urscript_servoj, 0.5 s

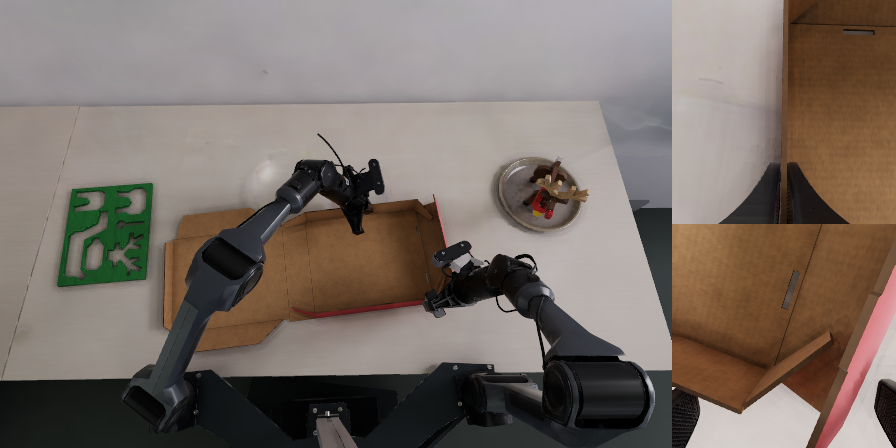R joints -9 83 -29 20 40 -41, 198 -257 44, 5 24 -97, 41 -89 -19, 100. L joints -36 145 -118 -33 53 65, 410 -96 37, 4 -52 -85, -99 -10 2, 3. Camera 7 -11 956, 37 -1 -93, -2 -100 0
servoj([-0.1628, 1.4527, -0.5016, 0.3557, 0.6974, -0.7090]) # right
rq_move(0) # right
servoj([-0.6266, 2.5303, -2.0610, -0.5843, 0.9297, 1.1343]) # left
rq_move(249) # left

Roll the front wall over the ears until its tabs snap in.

servoj([-0.1295, 1.4676, -0.5088, 0.3573, 0.7016, -0.6803]) # right
rq_move(1) # right
servoj([-0.6285, 2.5435, -2.0713, -0.6016, 0.9372, 1.1335]) # left
rq_move(255) # left
